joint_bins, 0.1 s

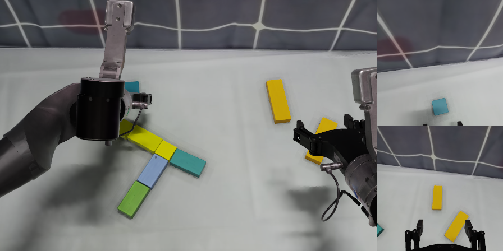R joints -7 17 -1 -125 25 62 -7, 462 -219 159, 79 14 -60, 16 -99 -2, 71. L joints -56 27 75 -78 -103 31 56, 571 110 57, 56 -2 -83, -7 -100 -2, 51. Camera 117 -6 852, 45 0 -90, 1 -100 0

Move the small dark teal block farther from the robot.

128 128 128 128 128 128 128 255 131 123 125 131 127 117 137 189
